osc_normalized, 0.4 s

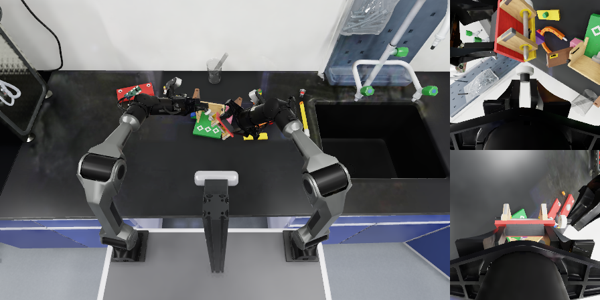R 368 -52 240, 30 59 -75, 44 62 66, 58. L 428 46 261, 36 -81 -46, 34 57 -75, 13. Camera -199 -12 1038, 50 -2 -87, -1 -100 2

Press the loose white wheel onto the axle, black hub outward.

[0.000, 0.000, 0.000, 0.000, 0.000, 0.000, 0.61, -0.009, -0.007, -0.028, 0.000, 0.000, 0.000, 1.00]
